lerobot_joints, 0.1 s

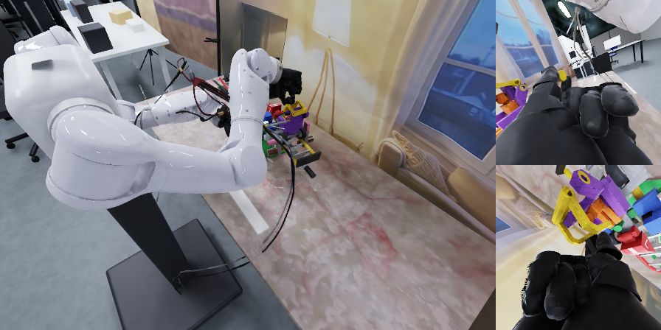R joints -36 -83 42 -81 -88 12 68, 600 -34 285, 7 6 -100, -97 23 -6, 9, tips -7 -140 175, -8 -162 177, -18 -134 104, -4 -136 98, 14 -135 95. L joints 77 -75 -64 -94 -84 54 7, 433 -76 264, 59 -63 51, -15 -70 -70, 13, tips 16 142 190, 14 166 179, 1 131 108, 14 131 99, 30 132 94. Camera 39 -550 773, 39 54 -75, 81 -59 0
{"right_j1.pos": -36.1, "right_j2.pos": -82.6, "right_j3.pos": 42.2, "right_j4.pos": -80.9, "right_j5.pos": -88.3, "right_j6.pos": 12.0, "right_j7.pos": 67.9, "right_grip.pos": 9, "right_thumb_x.pos": -7.3, "right_thumb_y.pos": -139.9, "right_thumb_z.pos": 174.9, "right_index_x.pos": -8.2, "right_index_y.pos": -162.2, "right_index_z.pos": 177.1, "right_middle_x.pos": -17.8, "right_middle_y.pos": -134.1, "right_middle_z.pos": 104.2, "right_ring_x.pos": -4.1, "right_ring_y.pos": -136.1, "right_ring_z.pos": 98.0, "right_little_x.pos": 13.5, "right_little_y.pos": -134.6, "right_little_z.pos": 95.1, "left_j1.pos": 77.1, "left_j2.pos": -74.7, "left_j3.pos": -64.5, "left_j4.pos": -94.2, "left_j5.pos": -84.2, "left_j6.pos": 54.4, "left_j7.pos": 7.1, "left_grip.pos": 14, "left_thumb_x.pos": 16.5, "left_thumb_y.pos": 142.3, "left_thumb_z.pos": 190.5, "left_index_x.pos": 13.7, "left_index_y.pos": 166.4, "left_index_z.pos": 179.3, "left_middle_x.pos": 0.9, "left_middle_y.pos": 130.6, "left_middle_z.pos": 108.2, "left_ring_x.pos": 14.0, "left_ring_y.pos": 130.7, "left_ring_z.pos": 98.6, "left_little_x.pos": 30.2, "left_little_y.pos": 131.7, "left_little_z.pos": 94.0}

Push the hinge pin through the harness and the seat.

{"right_j1.pos": -36.5, "right_j2.pos": -82.5, "right_j3.pos": 42.0, "right_j4.pos": -81.2, "right_j5.pos": -88.3, "right_j6.pos": 12.0, "right_j7.pos": 68.0, "right_grip.pos": 0, "right_thumb_x.pos": -7.8, "right_thumb_y.pos": -140.2, "right_thumb_z.pos": 174.8, "right_index_x.pos": -8.5, "right_index_y.pos": -162.8, "right_index_z.pos": 177.5, "right_middle_x.pos": -17.8, "right_middle_y.pos": -134.1, "right_middle_z.pos": 104.2, "right_ring_x.pos": -4.1, "right_ring_y.pos": -136.1, "right_ring_z.pos": 97.9, "right_little_x.pos": 13.6, "right_little_y.pos": -134.6, "right_little_z.pos": 95.3, "left_j1.pos": 77.1, "left_j2.pos": -74.7, "left_j3.pos": -64.5, "left_j4.pos": -94.2, "left_j5.pos": -84.2, "left_j6.pos": 54.4, "left_j7.pos": 7.1, "left_grip.pos": 0, "left_thumb_x.pos": 16.3, "left_thumb_y.pos": 142.3, "left_thumb_z.pos": 190.5, "left_index_x.pos": 13.6, "left_index_y.pos": 166.5, "left_index_z.pos": 179.4, "left_middle_x.pos": 0.9, "left_middle_y.pos": 130.6, "left_middle_z.pos": 108.2, "left_ring_x.pos": 14.0, "left_ring_y.pos": 130.7, "left_ring_z.pos": 98.6, "left_little_x.pos": 30.2, "left_little_y.pos": 131.7, "left_little_z.pos": 94.0}
